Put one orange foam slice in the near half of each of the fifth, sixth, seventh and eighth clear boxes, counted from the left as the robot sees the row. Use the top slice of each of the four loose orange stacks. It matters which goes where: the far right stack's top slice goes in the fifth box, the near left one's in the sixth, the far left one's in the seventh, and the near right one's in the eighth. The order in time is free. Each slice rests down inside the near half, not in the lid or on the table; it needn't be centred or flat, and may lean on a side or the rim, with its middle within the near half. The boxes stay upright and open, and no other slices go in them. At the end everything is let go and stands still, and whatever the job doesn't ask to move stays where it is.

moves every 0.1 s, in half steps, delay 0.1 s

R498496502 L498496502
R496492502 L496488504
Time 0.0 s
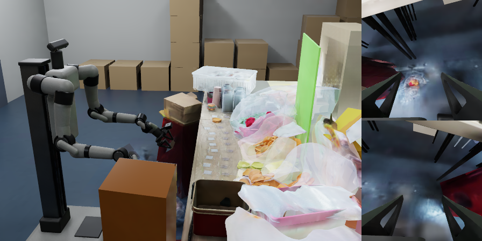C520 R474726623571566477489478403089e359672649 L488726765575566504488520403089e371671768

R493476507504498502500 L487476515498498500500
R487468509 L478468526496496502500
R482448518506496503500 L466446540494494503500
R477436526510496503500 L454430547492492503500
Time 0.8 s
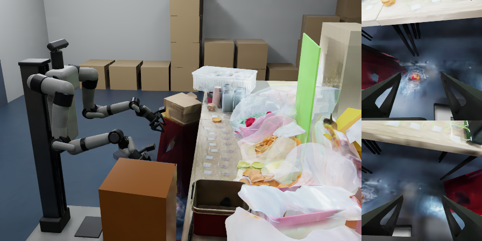C520 R468704632569571486494486401090e354673647 L475703780572569506497512401089e359673774

R473410533512494503500 L447416554490492503500
R473408527512494503500 L447416554492492503500
R479408528512494501500 L451418551492492501500
R483412528510496499500 L453422549490492501500
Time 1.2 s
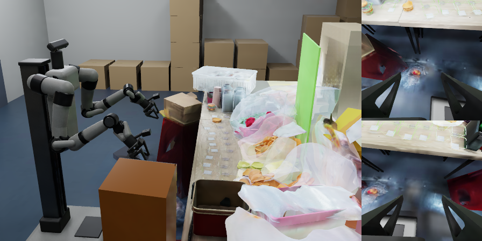C520 R462689637567574493498492400090e355672646 L465687791571570506503506400089e356673777

R486434523510496501500 L463440536492494501500
R492448519508496499500 L476452524496496498500
R494468499 L491468511e500488520
R495482494 L495476511e500488520
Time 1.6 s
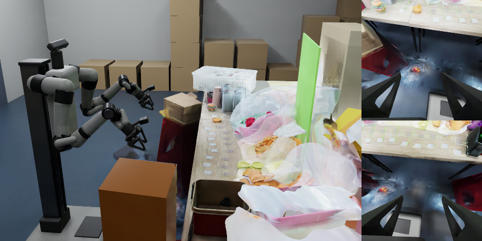C520 R459674644567574501502500400090e360670643 L456675799570572505508500400089e356671780

R497494494 L501488506
R497498494 L503494508
R499498492 L502496504
R499498494 L502496504
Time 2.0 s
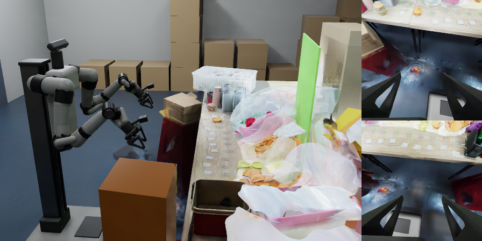C520 R459673644567574501502499400090e360669642 L456673800570571505507500400089e355670782

R499498494 L502496504
R499498494 L502496504
R499498494 L502496502
R499498494
R500498496
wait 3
B505501500
B510502500
B514503500
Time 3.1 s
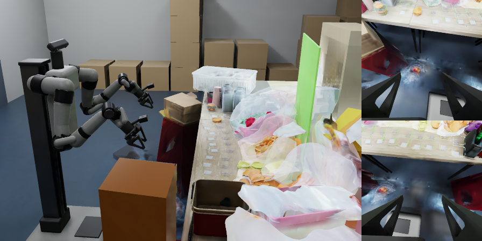C520 R459673643567574500501499400090e360669642 L456673800570571505507500400089e355670782

B518503500
B519504500
B519504500
B519504500
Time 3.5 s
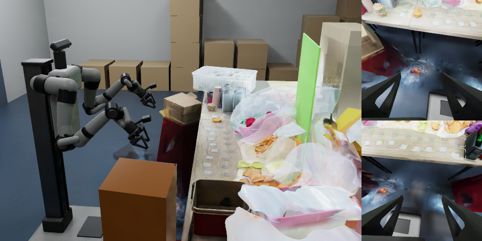C520 R463673643567574500501499400090e364669642 L460673800570571505507500400089e360670782

B519504500
B519504500
B519504500
B519504500
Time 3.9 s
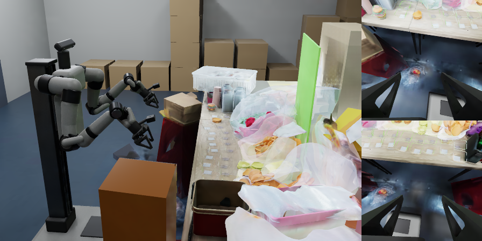C520 R468673644567574500501499400090e369669642 L465673800570571505507500400089e364670783

B519504500
B519505500
B519505500
B519505500
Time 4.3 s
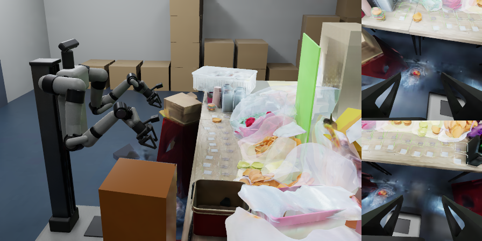C520 R473673644567574500501499400090e374669643 L470673801570571505507500400089e370670783

B519504500
B519504500
B519504500
B519504500
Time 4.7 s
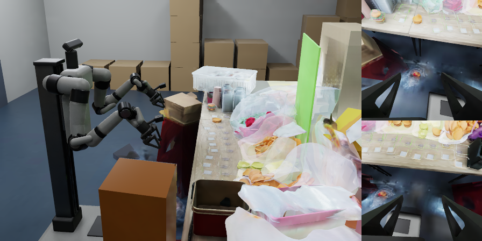C520 R478673645567574500501499400090e379669643 L475673801570571505507500400089e375670784

B519504500
B519504500
B519504500
B519504500
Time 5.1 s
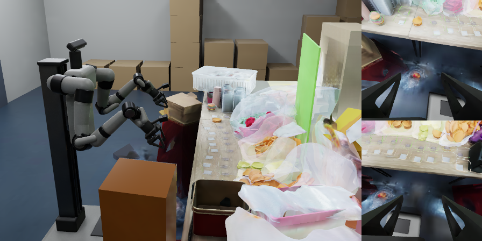C520 R483673645567574500501499400090e384669644 L480673802570571505507500400089e380670784

B519505500
B520505500
B520505500
B520504500
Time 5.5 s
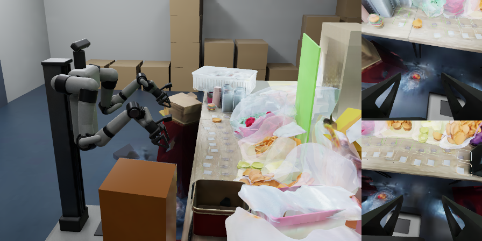C520 R488673645567574500501499400090e389669644 L485673802570571505507500400089e385670785

B519504500
B519504500
B519504500
B519504500
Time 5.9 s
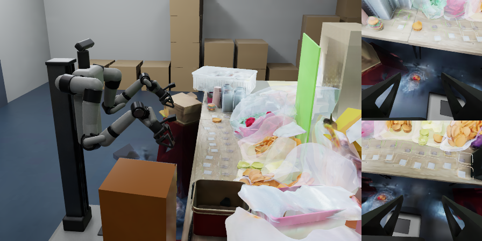C520 R493673646567574500501499400090e394669645 L490673803570571505507500400089e390670785

B519504500
B519504500
B519505500
B519505500
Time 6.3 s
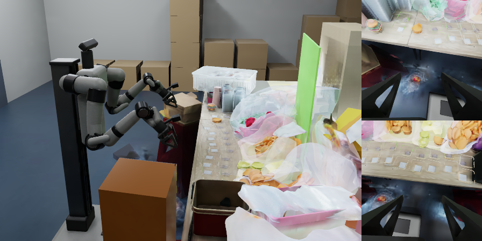C520 R498673646567574500501499400090e399669645 L495673803570571505507500400089e395670785

B519505500
B519504500
B519504500
B519504500
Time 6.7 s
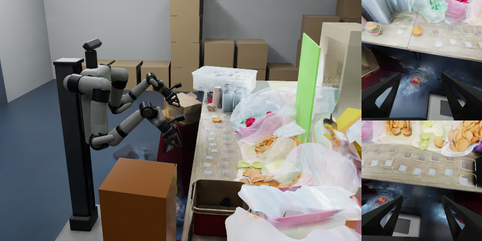C520 R503673647567574500501499400090e404669646 L500673804570571505507500400089e400670786

B519504500
B519504500
B519504500
B519504500
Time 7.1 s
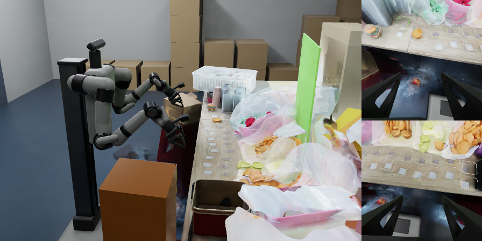C520 R508673647567574500501499400090e409669646 L505673804570571505507500400089e405670786

B519504500
B519505500
B520505500
B520505500
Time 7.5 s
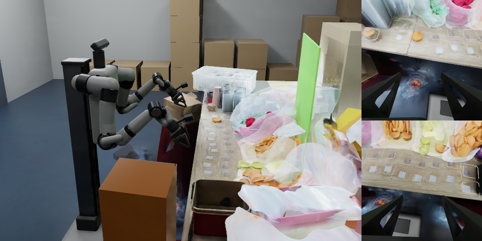C520 R513673648567574500501499400090e414669646 L510673804570571505507500400089e410670787

B520504500
B519504500
B519504500
B519504500
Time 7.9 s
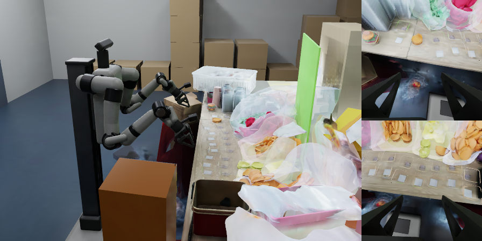C520 R518673648567574500501499400090e419669647 L515673805570571505507500400089e415670787

B519504500
B519504500
B519504500
B519504500
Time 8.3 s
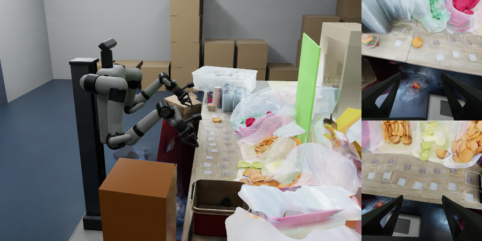C520 R523673649567574500501499400090e424669647 L520673805570571505507500400089e420670788

B519505500
B519505500
B519505500
B519504500
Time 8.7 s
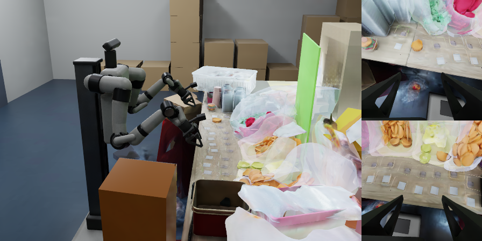C520 R528673649567574500501499400090e429669648 L525673806570571505507500400089e425670788

B519504500
B519504500
B519504500
B519504500
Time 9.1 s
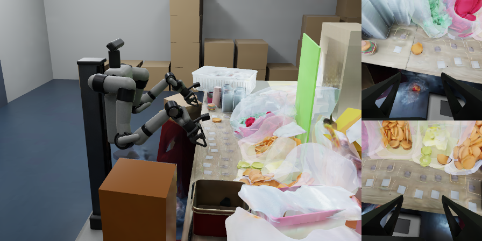C520 R533673649567574500501499400090e434669648 L530673806570571505507500400089e429670789

B519504500
B519504500
B520504500
B520505500
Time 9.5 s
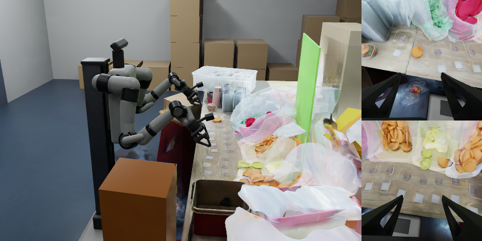C520 R538673650567574500501499400090e439669649 L535673807570571505507500400089e435670789

B520505500
B519505500
B519504500
B519504500
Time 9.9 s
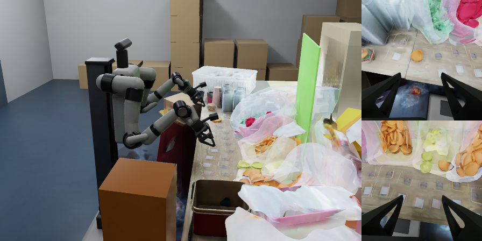C520 R543673650567574500501499400090e444669649 L540673807570571505507500400089e440670790

B519504500
B519504500
B519504500
B519504500
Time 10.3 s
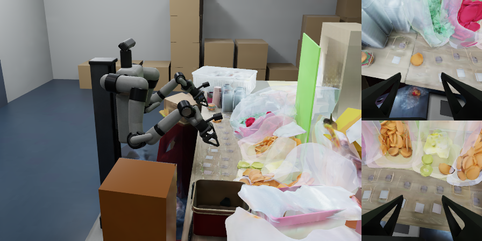C520 R548673651567574500501499400090e449669650 L545673808570571505507500400089e444670790

B519504500
B519505500
B519505500
B519505500
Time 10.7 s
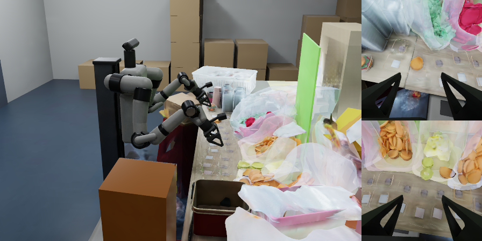C520 R553673651567574500501499400090e454669650 L550673808570571505507500400089e450670790

B519504500
B519504500
B519504500
B519504500
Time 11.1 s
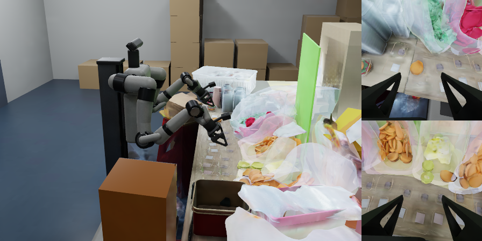C520 R558673652567574500501499400090e459669651 L555673809570571505507500400089e455670791

B519504500
B520504500
B520504500
B520504500
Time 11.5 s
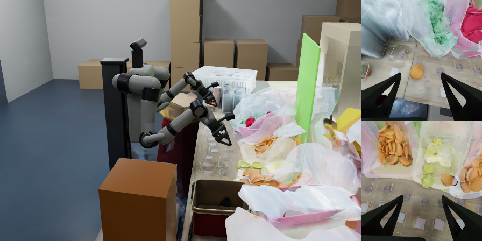C520 R563673652567574500501499400090e464669651 L560673809570571505507500400089e460670791

B519505500
B519505500
B519505500
B519504500
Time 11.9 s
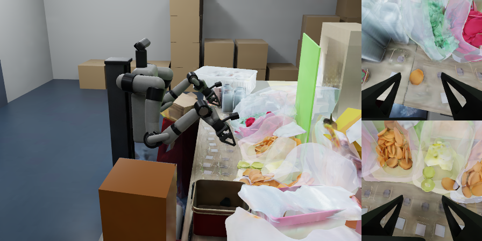C520 R568673653567574500501499400090e469669651 L565673809570571505507500400089e465670792

B519504500
B514503500
B509502500
B505502500
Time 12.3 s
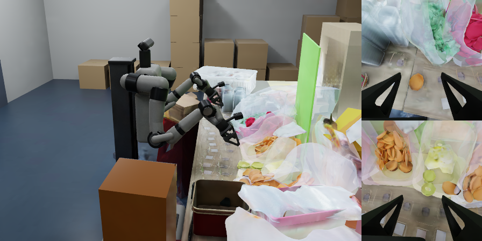C520 R573673653567574500501499400090e474669652 L570673810570571505507500400089e469670792

hold
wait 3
R502502496500502500500
R501504494500504500500
R504510483500512500500
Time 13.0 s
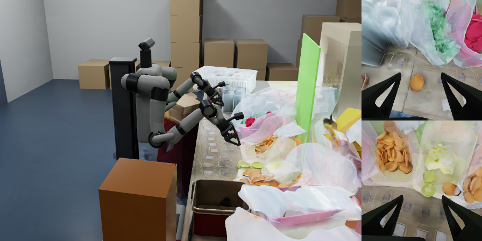C520 R574673653567574500501499400090e475669653 L571673810570571505507500400089e470670792

R505518473500520502500
R506526463502528502500
R506532457502534502500
R508536455504536502495
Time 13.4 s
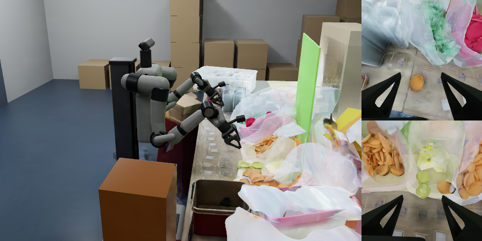C520 R575676647566574489486497401090e477671659 L571673810570571505507500400089e470670792

R510534457504536502495
R509534453504536502495
R512534455504536502500
R511534453502538502500
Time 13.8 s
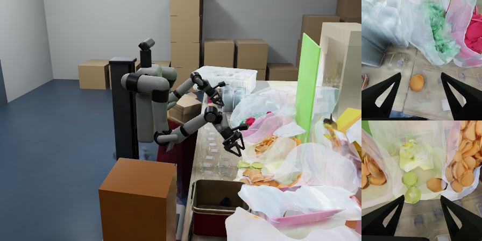C520 R577681638562575476465498406084e480672669 L571673810570571505507500400089e470670792

R512534455502536500500
R510516477504520498500
R508518481504516500500
R510522477502516500500e528484535
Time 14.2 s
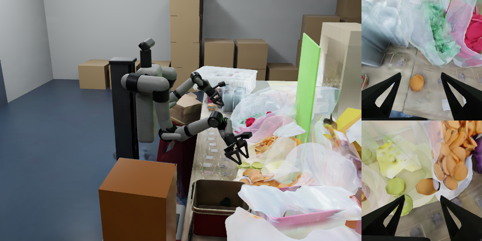C520 R578688629554576463445499417082e486671679 L571673810570571505507500400089e470670792

R510526477500516500500
R511522489504512500500
R509510493502508500500
R505508491500504500495
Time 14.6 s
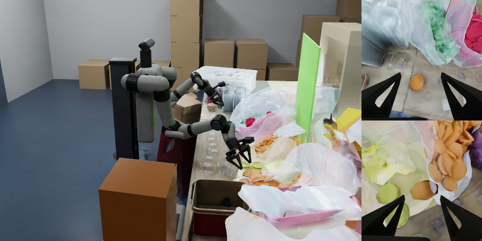C520 R580692625550576459437499422082e490668684 L571673810570571505507500400089e470670792

R505510493500502500495e514488525
R503516492e517486528
R510514499504502498500
R512512503
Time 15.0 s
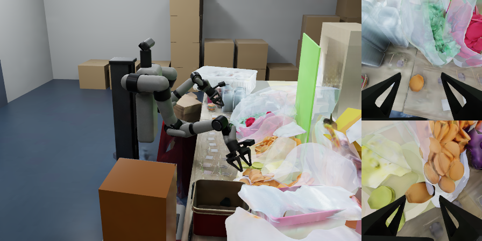C520 R580694622548576456435497424077e493666687 L571673810570571505507500400089e470670792

R506514495500504500500
R504508498e512488521
Re512490519
R507498505
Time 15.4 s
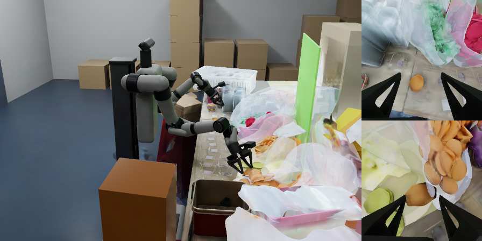C520 R581697621547576456434497425077e494665689 L571673810570571505507500400089e470670792

R504500504
R504500504
R504500504
R502500504
hold
R502500504
R502502504
R502502504
R502502504
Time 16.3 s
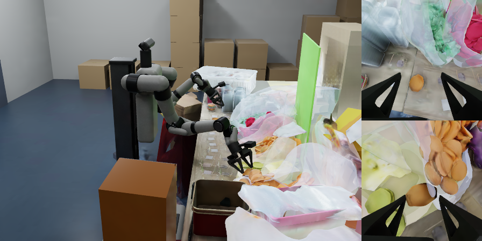C520 R581696622547576456434498425077e495664690 L571673810570571505507500400089e470670792

hold
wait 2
R500510500
R500518500
R498520502
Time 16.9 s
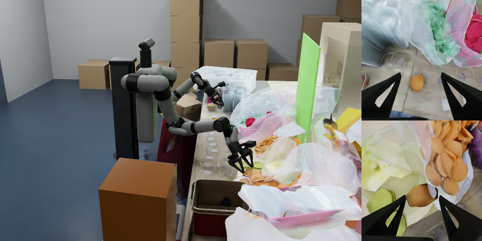C520 R582696622548576456434498425077e495664690 L571673810570571505507500400089e470670792

R496520504
R498520502
R498520502e504494516
R496520502e504494516
